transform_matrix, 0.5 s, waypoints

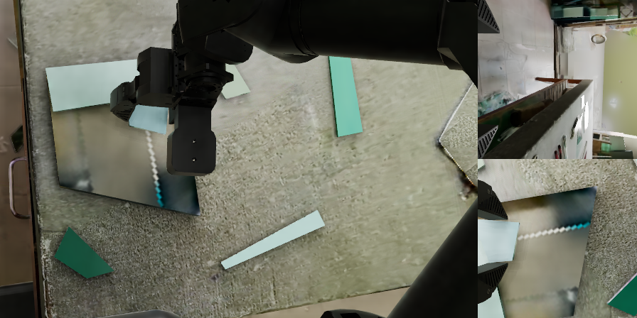R 366 -169 59, 0 0 -100, 12 99 0, 58. L 584 235 75, 94 -14 -30, -15 -99 1, 108. Camera 158 -1 845, 16 -34 -93, -13 -94 33
right matrix: -0.993 0.116 -0.003 0.366 0.116 0.993 -0.001 -0.169 0.003 -0.002 -1.000 0.059; gripper: 0.058
left matrix: 0.301 -0.147 0.942 0.584 -0.032 -0.989 -0.144 0.235 0.953 0.013 -0.302 0.075; gripper: 0.108

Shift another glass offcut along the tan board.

right matrix: -0.993 0.118 -0.003 0.366 0.118 0.993 -0.002 -0.170 0.003 -0.002 -1.000 0.048; gripper: 0.047
